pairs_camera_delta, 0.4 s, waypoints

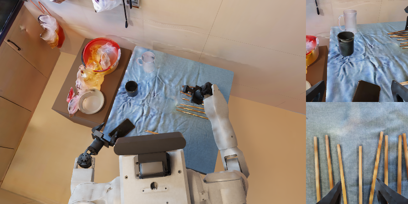R 246 -24 1332, -32 21 93, 30 -90 31, 46. L -235 144 1151, 49 -70 52, 86 47 -17, 88. Camera 1330, -1 -32 -95

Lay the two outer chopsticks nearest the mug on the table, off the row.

R: position x=+55 y=-72 z=+22 rotation rx=+0.1 ry=-0.3 rz=-0.9 grip=+1 | L: position x=+0 y=-2 z=-1 rotation rx=-0.3 ry=-0.4 rz=+0.0 grip=+2
